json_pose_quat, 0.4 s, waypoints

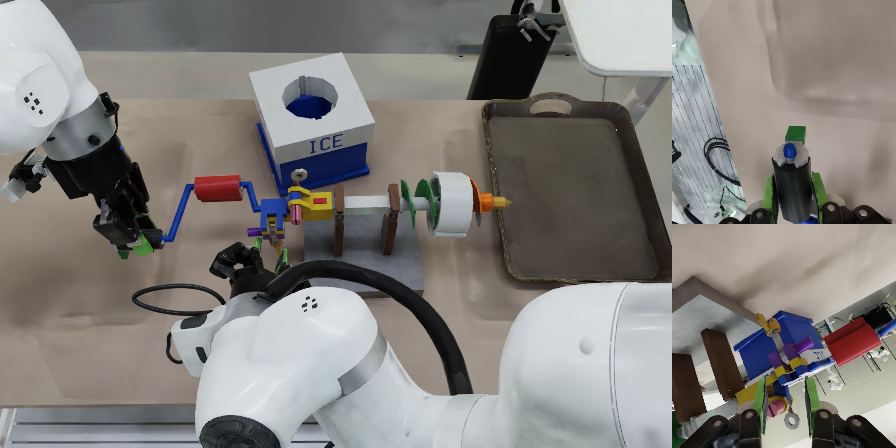R 348 72 167, 82 3 -57, 25 88 41, 34. L 381 251 146, -32 -25 -91, 94 3 -34, 30. Camera -13 -7 858, 51 -2 -86, -1 -100 2
{"right": {"position": [0.348, 0.072, 0.167], "rotation": [0.448, 0.214, 0.859, 0.127], "gripper": 0.034}, "left": {"position": [0.381, 0.251, 0.146], "rotation": [0.032, -0.665, -0.718, 0.205], "gripper": 0.030}}

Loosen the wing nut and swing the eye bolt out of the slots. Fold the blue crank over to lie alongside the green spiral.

{"right": {"position": [0.359, 0.028, 0.211], "rotation": [0.383, 0.376, 0.835, 0.124]}, "left": {"gripper": 0.000}}
